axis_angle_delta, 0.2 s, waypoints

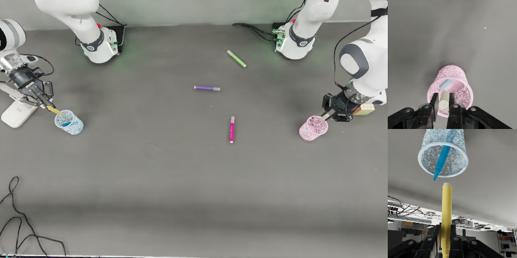R 427 -582 222, 63 55 -55, -66 75 -2, 14. L 449 549 152, 5 -9 -99, 83 56 -1, 16. Camera 832 34 1057, -34 -4 -94, -1 100 -4

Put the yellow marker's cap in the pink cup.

right position: 0.7 -1.5 -0.4; rotation: -0.73 -0.33 -0.60 2.5; gripper: 0.0
left position: 2.2 -2.5 0.2; rotation: -0.57 -0.48 -0.67 5.1; gripper: 0.0
